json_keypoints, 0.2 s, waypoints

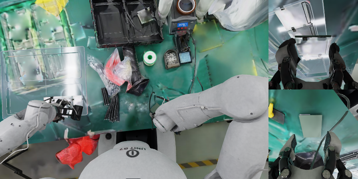R 196 -125 48, -1 0 -100, -70 71 0, 68. L 209 366 72, -1 0 -100, -98 19 1, 70. Camera 287 -13 977, 3 2 -100, -1 -100 -2
{"right": {"points": [196.7, -124.7, 168.1, 226.6, -156.4, 47.9, 165.0, -93.7, 48.2]}, "left": {"points": [210.3, 366.2, 192.0, 164.8, 374.2, 72.5, 253.1, 357.1, 71.6]}}

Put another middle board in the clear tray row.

{"right": {"points": [197.3, -125.2, 168.1, 227.7, -157.4, 48.1, 165.4, -93.8, 48.2]}, "left": {"points": [216.1, 401.1, 193.1, 191.4, 404.0, 73.2, 240.4, 397.2, 73.1]}}
